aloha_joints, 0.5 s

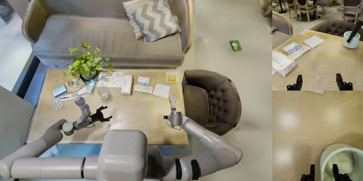R joints 29 63 -57 -121 121 30 -69, 344 -249 76, 31 -1 -95, -5 -100 0, 36. L joints -29 93 72 -119 -61 -24 -22, 335 174 212, 49 -83 -26, -86 -51 0, 69. Camera -7 -39 1275, 43 2 -90, 1 -100 -2
[-0.502, 1.621, 1.254, -2.070, -1.067, -0.425, -0.381, 0.99, 0.503, 1.104, -0.988, -2.119, 2.118, 0.522, -1.198, 0.51]

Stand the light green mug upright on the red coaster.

[-0.502, 1.621, 1.254, -2.070, -1.067, -0.425, -0.381, 1.00, 0.577, 1.368, -0.852, -2.244, 2.160, 0.637, -1.012, 0.65]
